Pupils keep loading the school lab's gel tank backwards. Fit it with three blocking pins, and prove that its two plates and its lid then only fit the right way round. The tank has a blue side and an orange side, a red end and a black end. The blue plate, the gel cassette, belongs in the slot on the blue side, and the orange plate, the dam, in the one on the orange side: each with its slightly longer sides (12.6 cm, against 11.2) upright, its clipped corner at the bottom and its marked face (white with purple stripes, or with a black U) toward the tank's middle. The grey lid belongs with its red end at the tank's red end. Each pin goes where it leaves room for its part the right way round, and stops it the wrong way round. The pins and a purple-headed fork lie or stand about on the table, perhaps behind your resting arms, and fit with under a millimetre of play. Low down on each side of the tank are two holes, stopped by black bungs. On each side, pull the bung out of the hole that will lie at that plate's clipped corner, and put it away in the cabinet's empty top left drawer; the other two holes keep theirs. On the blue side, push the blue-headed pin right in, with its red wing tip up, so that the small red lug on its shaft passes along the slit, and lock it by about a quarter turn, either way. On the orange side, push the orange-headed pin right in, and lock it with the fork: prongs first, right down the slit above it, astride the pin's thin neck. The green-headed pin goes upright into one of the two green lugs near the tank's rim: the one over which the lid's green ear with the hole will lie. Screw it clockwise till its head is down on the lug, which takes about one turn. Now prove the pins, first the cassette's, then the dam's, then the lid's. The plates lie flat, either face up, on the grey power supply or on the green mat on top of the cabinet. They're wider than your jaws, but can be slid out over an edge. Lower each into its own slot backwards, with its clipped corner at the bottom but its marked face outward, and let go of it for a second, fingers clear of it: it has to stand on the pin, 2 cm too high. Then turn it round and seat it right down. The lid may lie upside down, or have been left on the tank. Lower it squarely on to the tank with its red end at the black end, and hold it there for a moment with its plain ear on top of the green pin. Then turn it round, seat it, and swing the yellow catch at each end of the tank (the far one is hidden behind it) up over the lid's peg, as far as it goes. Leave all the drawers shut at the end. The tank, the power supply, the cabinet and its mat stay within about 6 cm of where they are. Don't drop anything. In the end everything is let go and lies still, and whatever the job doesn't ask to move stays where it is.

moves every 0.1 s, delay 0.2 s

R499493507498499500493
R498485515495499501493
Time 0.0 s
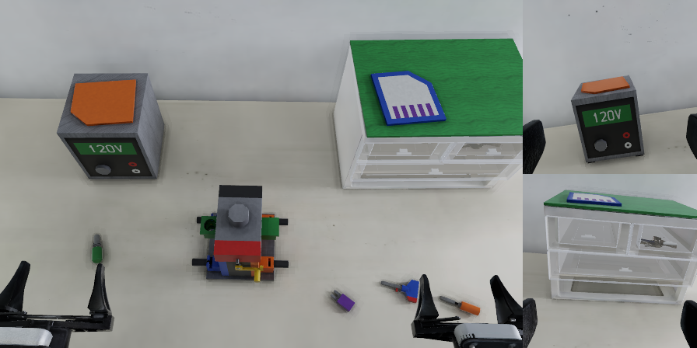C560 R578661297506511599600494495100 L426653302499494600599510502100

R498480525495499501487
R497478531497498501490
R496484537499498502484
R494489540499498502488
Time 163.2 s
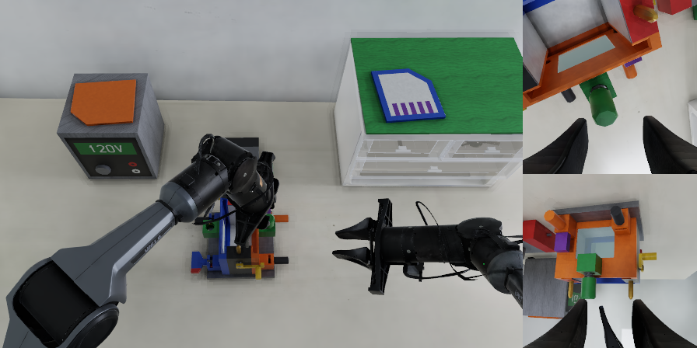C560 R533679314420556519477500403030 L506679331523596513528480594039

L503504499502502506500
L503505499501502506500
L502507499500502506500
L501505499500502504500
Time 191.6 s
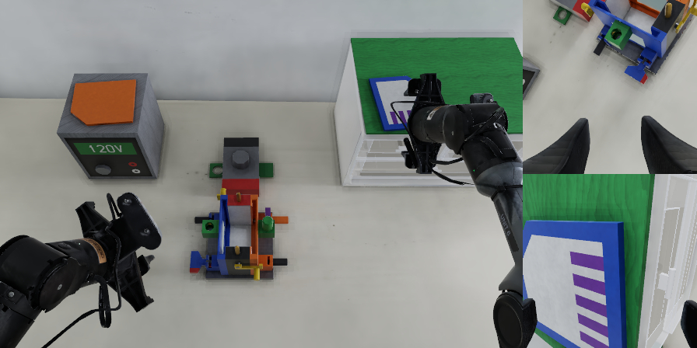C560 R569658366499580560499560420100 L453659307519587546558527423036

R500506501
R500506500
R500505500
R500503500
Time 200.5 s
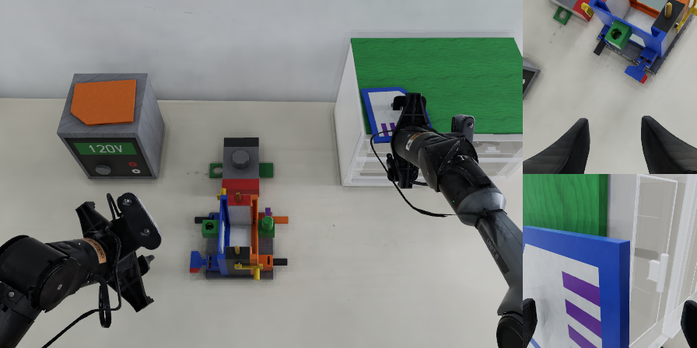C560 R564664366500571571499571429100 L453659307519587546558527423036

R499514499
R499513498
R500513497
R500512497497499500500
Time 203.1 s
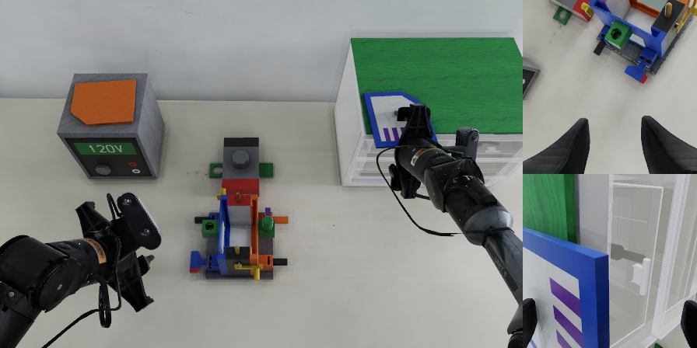C560 R565665362498566575500575434100 L453659307519587546558527423036

R504509493496501500500
R503508494496501500500
R503508495496501500500
R502507496497501500500
R502507497497501500500
R502507497497501500500
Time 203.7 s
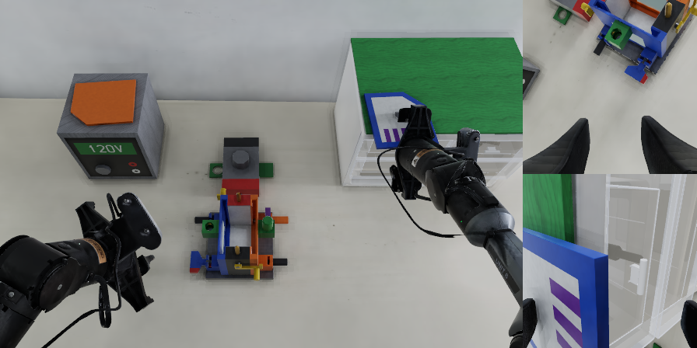C560 R566665362498566575500575434100 L453659307519587546558527423036

R502499497 L510497507503503501505
R501490498498501500500 L521494515506505503505
R504484499499500498500 L531491523510507503509
R506479501501499497500 L536488529513507503507
R507475504504497496500 L537488529513506503500
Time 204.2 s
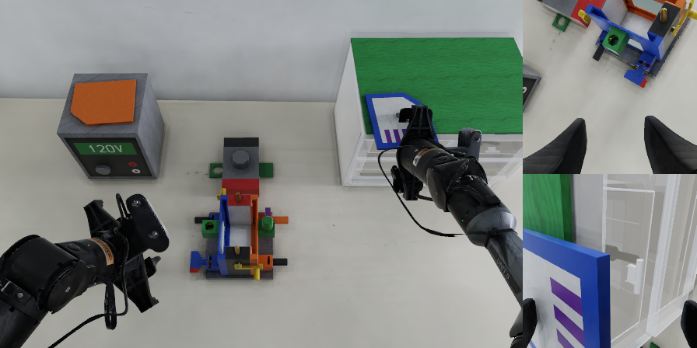C560 R566665361499568573499573432100 L456659308520586547553531421042

R515473506505496493500 L538487528513506503508
R522472508506495489500 L539488527513506503508
R526470509508494487500 L540489526513507503500
R528469510509493486500 L541490525513507503508
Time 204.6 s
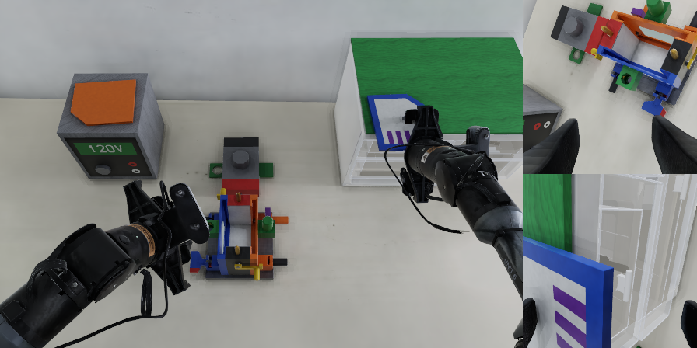C560 R570664358502572569505569428100 L468657317519581556544543422053

R528468511509493486500 L542490524514507503508
R527468511510493486500 L542490523514507503500
R524468512510493487500 L543491523514507503507
R521467512510493487500 L544491522514507503507
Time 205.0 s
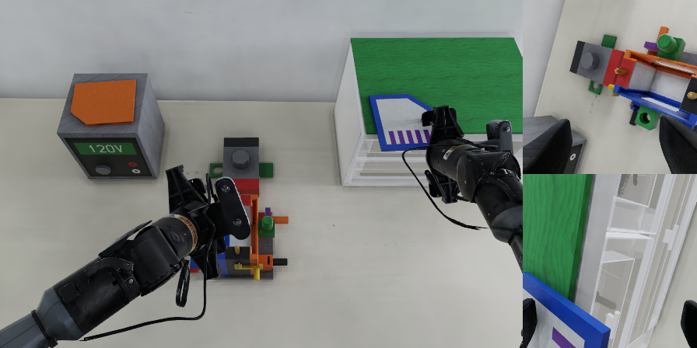C560 R582663357509574567520565426100 L482655325520573565533558425062

R519467512511494488500 L543491521513507503500
R511468513511495492500 L544492520513507503508
R505468514511497495500 L544492520514507503508
R500468514512497497500 L543492518514507503500
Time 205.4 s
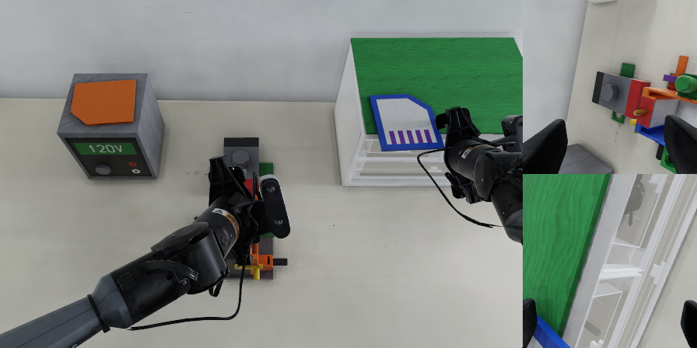C560 R589663357513574566530561427100 L496653332522565573523569432072

R498468514512498497500 L543493518514507502505
R498468514512498497500 L544493518514508502505
R498468514512498498500 L542493516513507502500
R497472513511498498500 L543494516514507502500
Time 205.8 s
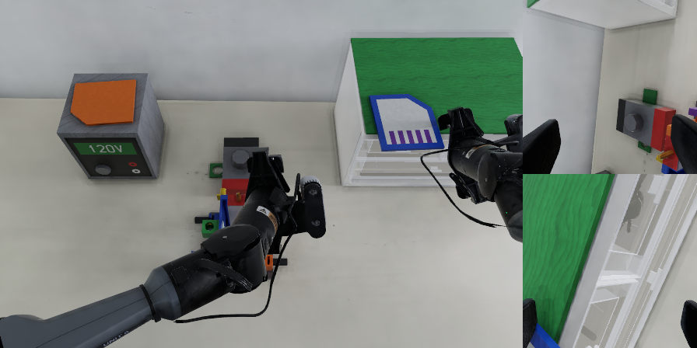C560 R590662357513573567531561427100 L509653338526555580513580441080

R497481510508498499500 L544494516514507502500
R498491505504499499500 L541494515513507502500
R499497502 L541494514514508502500
L542494515515508502500
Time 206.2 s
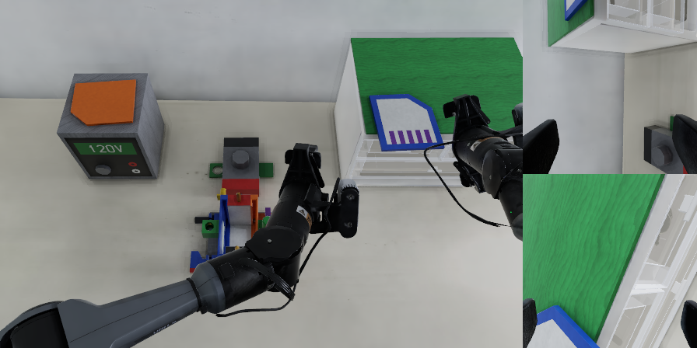C560 R590655360513567573533567433100 L523652343530544585505588453080

L539495514513507502500
L538495514513506502500
L534495513512506502500
L530494512511505501500
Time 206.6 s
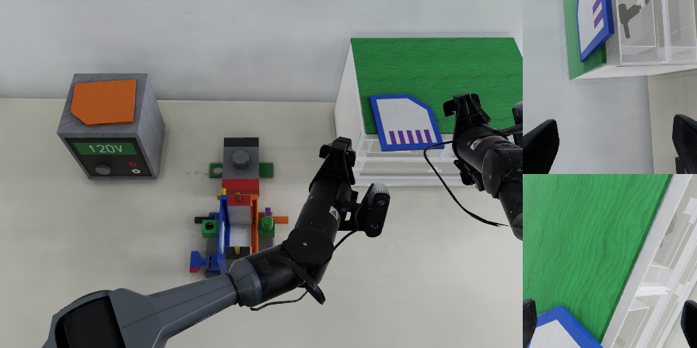C560 R590655360514566574533567434100 L536652348536533587497594466080

L526495510509505500500
L519495507506503499500
L514494507504502499500
L511494508504501499500
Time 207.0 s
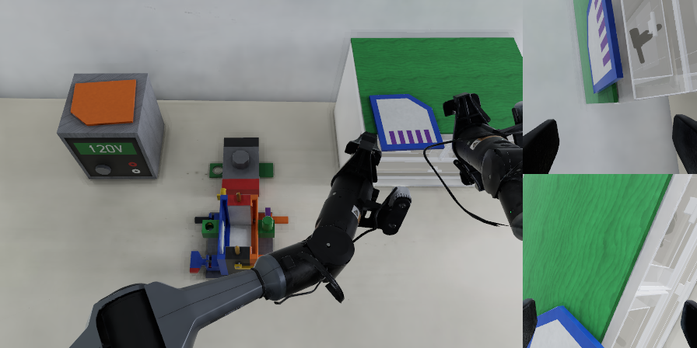C560 R590655360514566574533567434100 L544652351540526588493597475080

L510494508504501499500
L508496509503501500500
L507496509503501500500
L507496509503501500500
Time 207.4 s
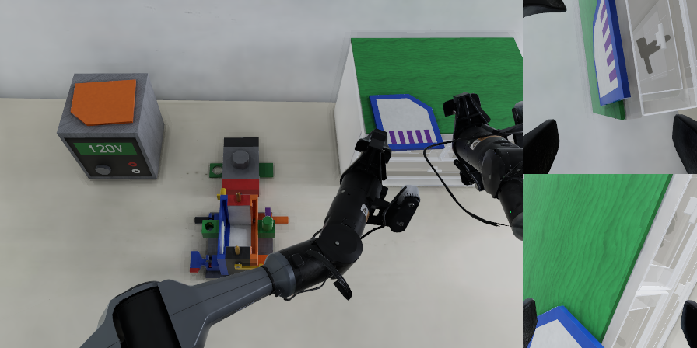C560 R590655360514566574533567434100 L548652353542523588492597479080

L506496509
L503495508
L501495506
L500496504
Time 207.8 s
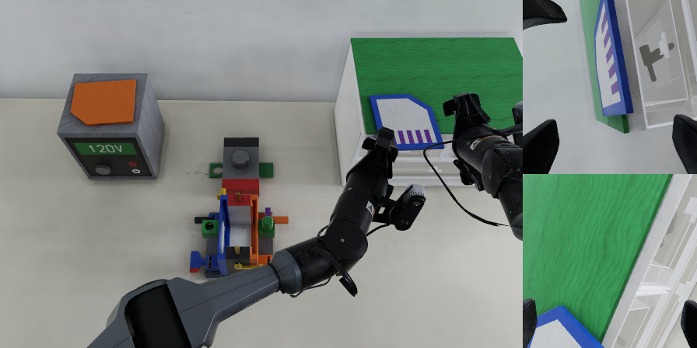C560 R590655360514566574533567434100 L551652355543521588491598481080

L499496504
L499497503
L499497503
L499498503
L500498502
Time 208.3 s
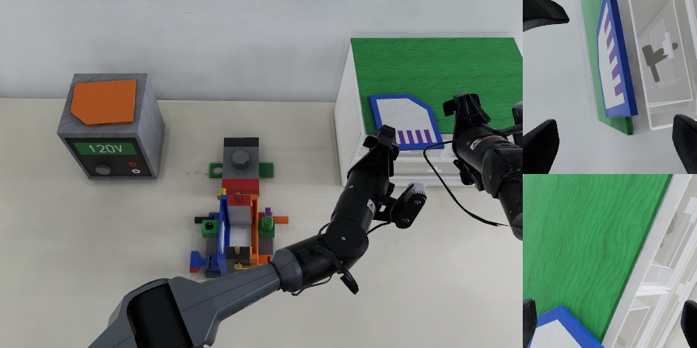C560 R590655360514566574533567434100 L551651355543521588491598481080

hold
hold
hold
hold
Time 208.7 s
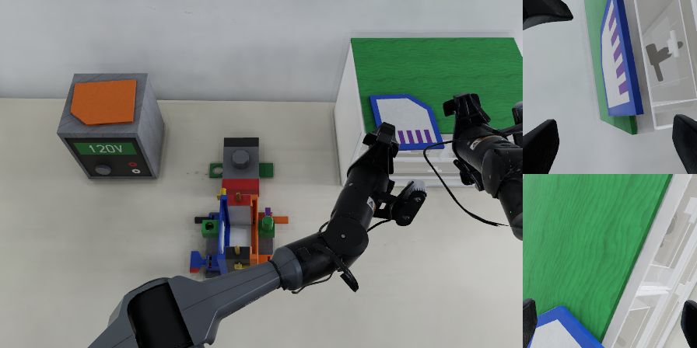C560 R590655360514566574533567434100 L551651356543520588492598481080

L507498502501502499500
L513496504501503499500
L511497504501503500500
L508498507
L506499509
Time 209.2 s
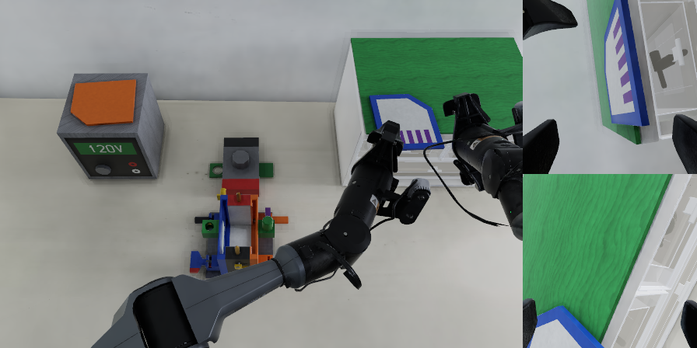C560 R590655360514566574533567433100 L554650356545519587493598482080

L505500511
L503501507
L502500506
L503500506
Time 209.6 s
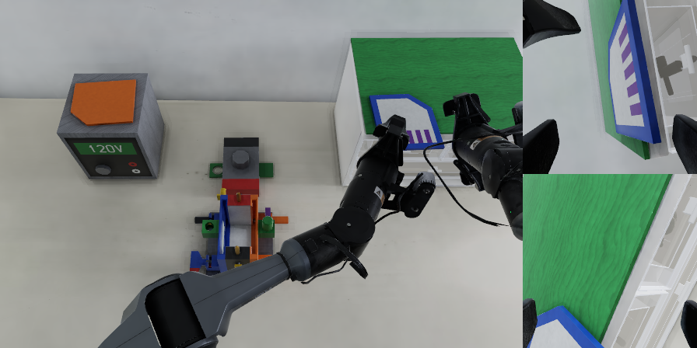C560 R590655360514566574533567433100 L556650360545519587493598482080

L504499507
L504499508
L503500507
L502500504
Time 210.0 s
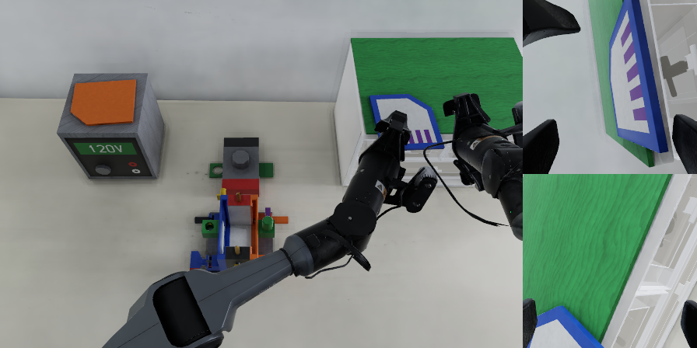C560 R590655360514566574533567433100 L557650362545519587493598482080

hold
hold
hold
hold
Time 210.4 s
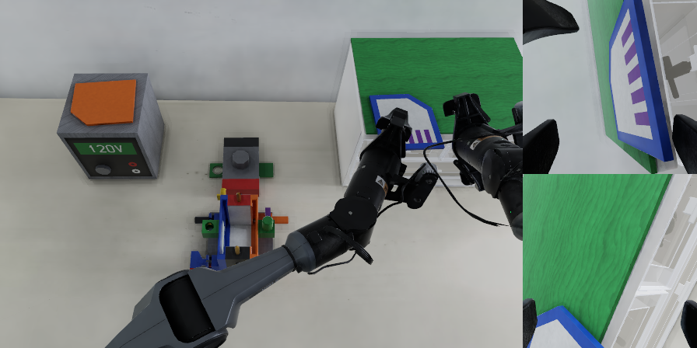C560 R590655360514566574533567433100 L557650363545519587492598482080

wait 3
L500499500500500499460
L500500500500500499460
L500500500500500500460
L500500500500500500460
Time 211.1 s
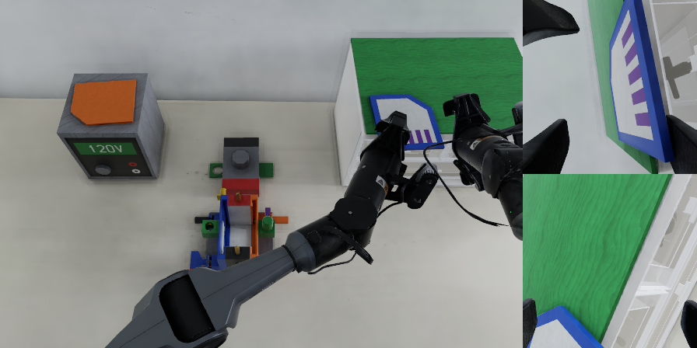C560 R590655360514566574533567433100 L558650363545519587492598482046

L499500500500500500468
L499499500500500500487
hold
hold
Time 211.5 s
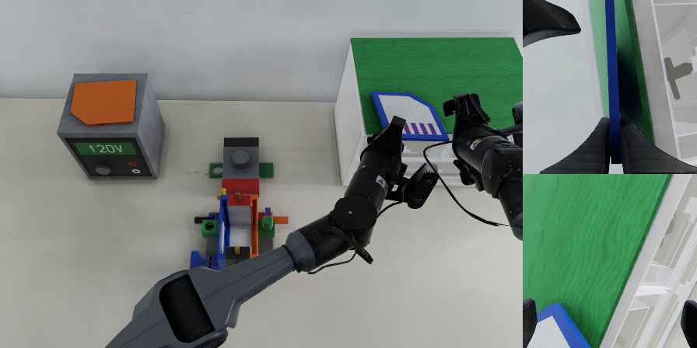C560 R590655360514566574533567433100 L558650363546519587493598482006

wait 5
R513498496501503500500 L500490500
R526495493501506500500 L499478500
R537495490501509500500 L494475497497498498496
R544497489501511500500 L489474495495496495496
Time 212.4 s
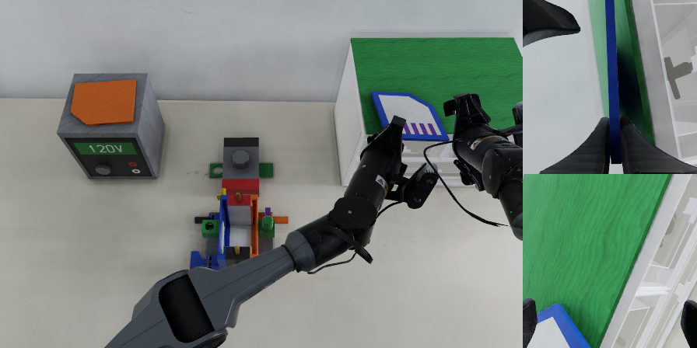C560 R592654360515566574532567433100 L558649363546520586492598481006

R546499489500512500500 L484476494494493493496
R531501492500508500500 L488479496496495494496
R531503491500508500500 L486482495495494493496
R536505491499509500500 L484485494494493492496
